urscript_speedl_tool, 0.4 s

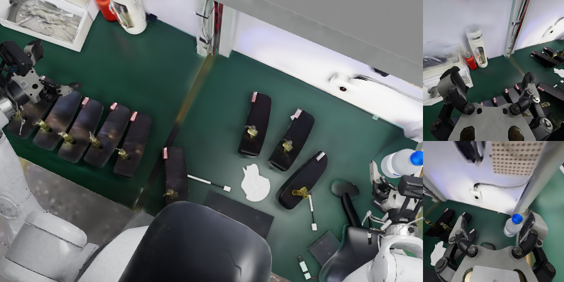R 429 957 104, 16 25 95, 99 1 -17, 120. L -343 935 337, 69 27 67, 70 0 -72, 120. Camera 1227, 0 99 16, 100 0 0

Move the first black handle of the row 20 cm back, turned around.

speedl(in_tool([0.000, 0.000, 0.000, 0.00, 0.00, 0.00]), a=5) # right
rq_move(0) # right
speedl(in_tool([-0.004, 0.048, 0.038, -0.18, -0.24, 0.05]), a=5) # left
rq_move(112) # left
